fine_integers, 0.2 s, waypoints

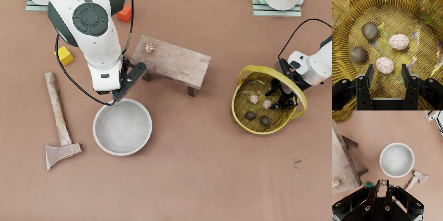R 532 -127 230, -2 -5 -100, 80 -60 1, 26. L 499 434 39, 21 -40 -89, -97 -15 -16, 55. Camera 873 49 1033, -31 -2 -95, -3 100 -1
53172,-12691,23002,27792,13968,-617,2614,49892,43399,3877,21684,-19315,6559,5520

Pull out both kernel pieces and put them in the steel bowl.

58922,-14241,16379,29243,11801,-46,0,50690,42703,2981,21622,-19054,6906,5482
